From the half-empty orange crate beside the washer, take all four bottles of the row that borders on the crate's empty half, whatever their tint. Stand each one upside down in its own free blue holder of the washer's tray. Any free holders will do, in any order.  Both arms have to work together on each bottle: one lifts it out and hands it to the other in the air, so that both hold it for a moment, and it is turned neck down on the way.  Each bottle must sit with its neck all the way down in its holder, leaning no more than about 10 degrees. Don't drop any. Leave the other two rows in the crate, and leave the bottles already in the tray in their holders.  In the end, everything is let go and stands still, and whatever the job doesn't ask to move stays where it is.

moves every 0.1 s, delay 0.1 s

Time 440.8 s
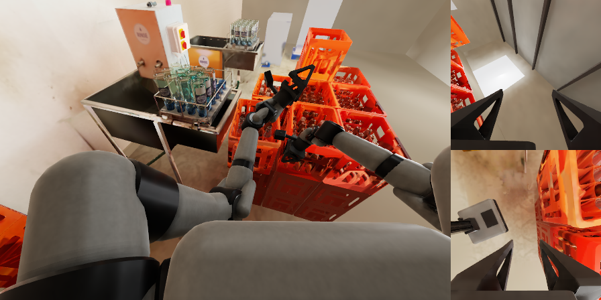C548 R568642364468594513537500593047e609570277 L572558388571445544479423439089e502593286

B519498503
B519498502
B519497502
B520497502
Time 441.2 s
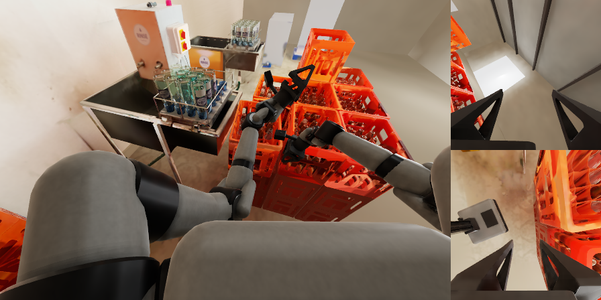C549 R564642364468594513538500592047e605570276 L569557387572445543478423440089e498593286

B520497502
B520498503
B519498503
B519498502
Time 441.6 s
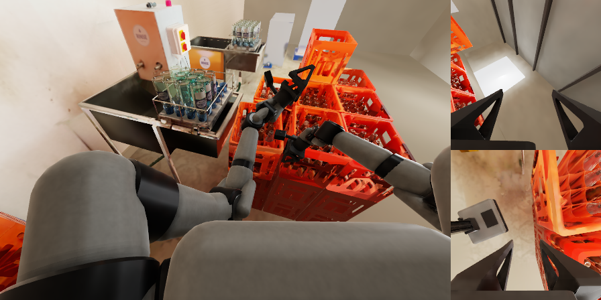C547 R566639369468594513537500593047e607567282 L570555392571445544479423439089e500590291

B519498502
B519497502
B519497502
B519497503
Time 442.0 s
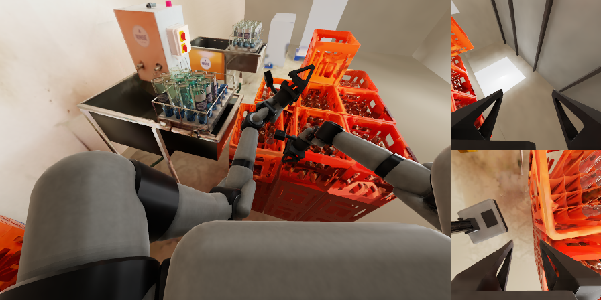C547 R568640370468594513538500593047e609568283 L573555394572445544478423440089e502591293

B519498503
B519498503
B519498502
B519498502
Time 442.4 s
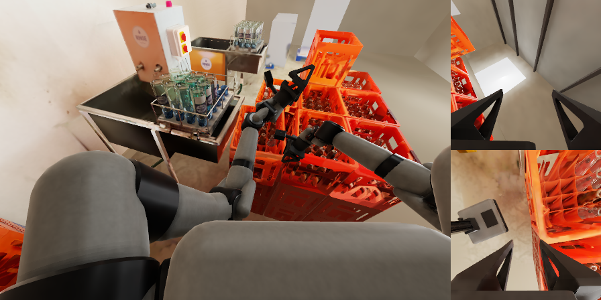C548 R567639366468594513538500593047e608567279 L572554389571445544478423440089e501590288

B519498502
B519497502
B519497502
B519497503
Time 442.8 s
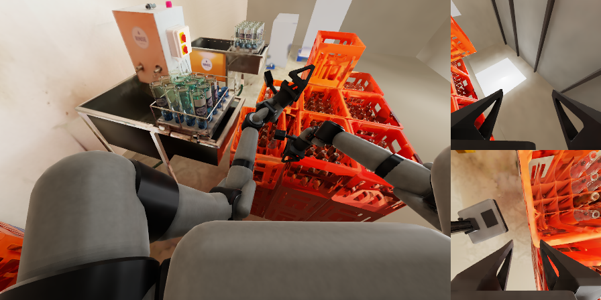C548 R570643371468594513538500593047e611571283 L574558394571445544478423440089e504593293

B519498502
B519498502
B519498502
B519498503
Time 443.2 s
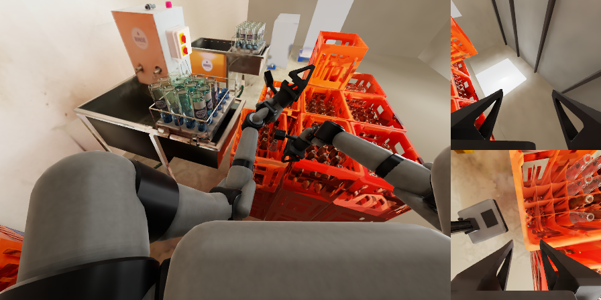C548 R565637367468594513537500593047e606565280 L569552391571445544479423440089e499588290

B519497503
B519497502
B519497502
B519498502
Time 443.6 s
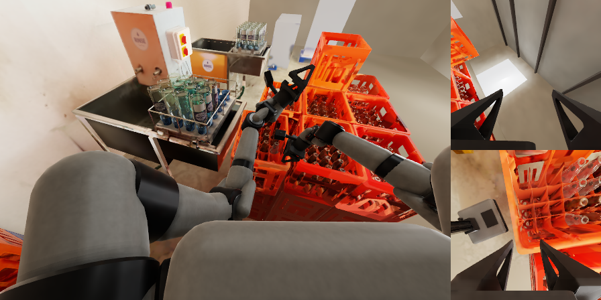C548 R564639368468594513537500593047e605567281 L569555391571445544479423440089e498590290

B519498503
B519498503
B519498502
B519498502
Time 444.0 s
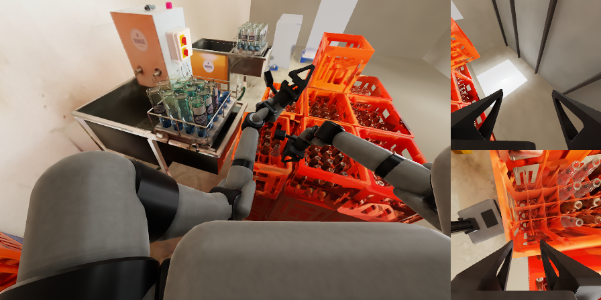C547 R566635366468594513538500592047e606563278 L570550389572445543478423440089e499586288

B519497502
B519497503
B520497502
B520498502
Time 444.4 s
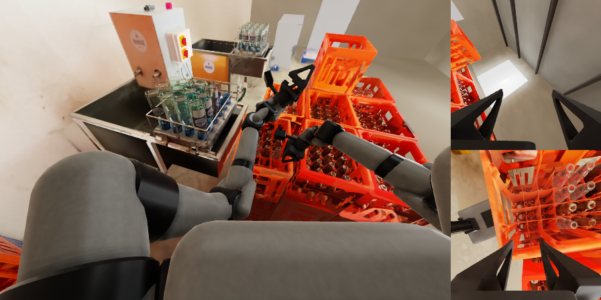C547 R569637369468594513538500593047e610565282 L574553392572445544478423440089e503588292

B520498502
B519498503
B519498503
B519498502
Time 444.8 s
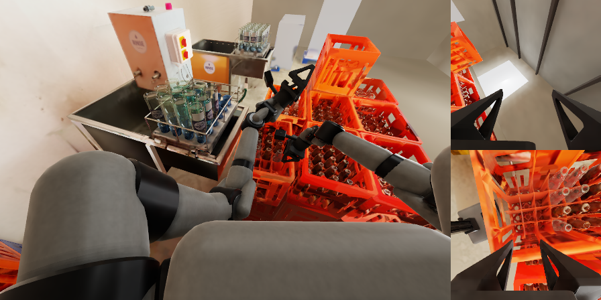C547 R566638365468594514539500592047e606566278 L571554389572445543478423440089e499589289

B519498502
B519497502
B519497503
B519497503
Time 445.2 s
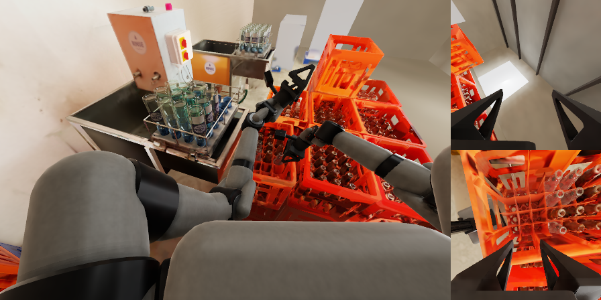C548 R568641366468594513538500593047e608569279 L572556389572445543478423440089e501591289

B519498502
B519498502
B519498502
B519498502
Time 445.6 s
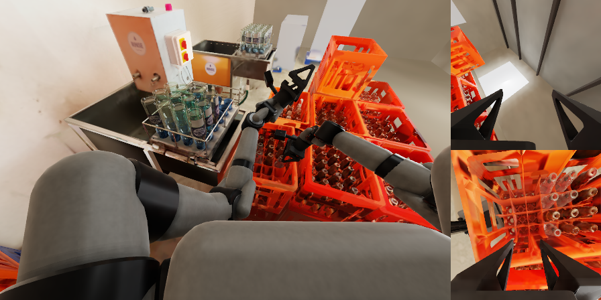C548 R563638370468594513538500592047e603566283 L567553393572445543478423440089e496589293

B519498502
B519498503
B519498503
B519498503
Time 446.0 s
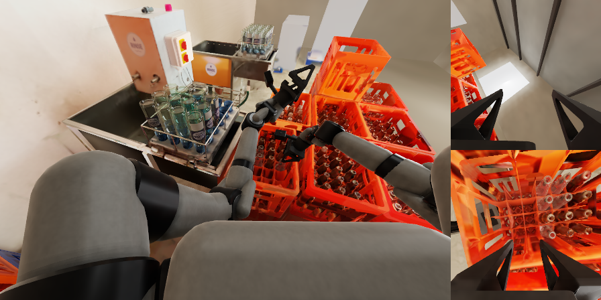C548 R568639367468594513538500593047e608567280 L572555390572445543478423440089e501590290

B519498502
B519498502
B519498502
B519498502
